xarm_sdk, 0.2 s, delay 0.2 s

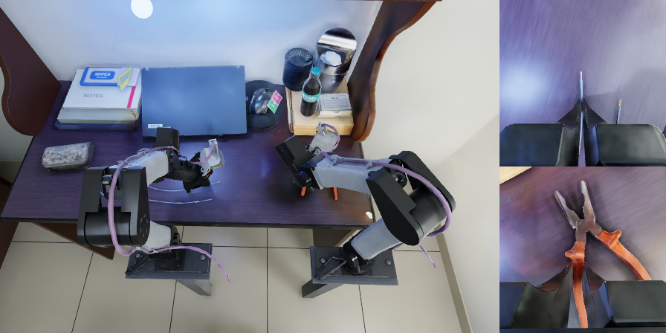R 278 -151 26, 65 -35 -67, -47 -88 1, 13. L 227 170 18, 21 -66 -73, -95 -32 2, 1. Camera -162 29 858, 47 1 -88, 3 -100 0
right.set_servo_cartesian([277.8, -151.5, 25.9, 178.8, -47.5, -26.9])
right.set_gripper_position(132)
left.set_servo_cartesian([226.6, 169.9, 18.5, 178.8, -43.5, -70.6])
left.set_gripper_position(10)

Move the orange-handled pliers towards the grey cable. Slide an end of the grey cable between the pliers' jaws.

right.set_servo_cartesian([279.3, -152.2, 40.6, 179.6, -47.8, -28.0])
right.set_gripper_position(0)
left.set_servo_cartesian([234.5, 162.4, 28.7, 178.8, -42.7, -77.6])
left.set_gripper_position(0)
